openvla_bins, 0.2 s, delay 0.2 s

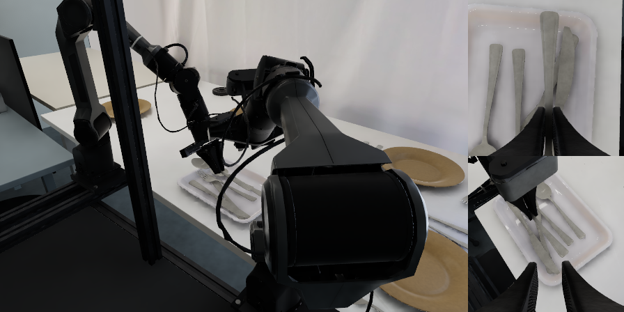R 25 -26 631, -15 33 93, 97 -12 20, 20. L -40 28 800, 36 92 17, -62 37 -69, 6. Camera 510, 0 -87 -49

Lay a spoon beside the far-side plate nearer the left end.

128 128 128 128 128 128 52 133 115 146 129 114 122 0
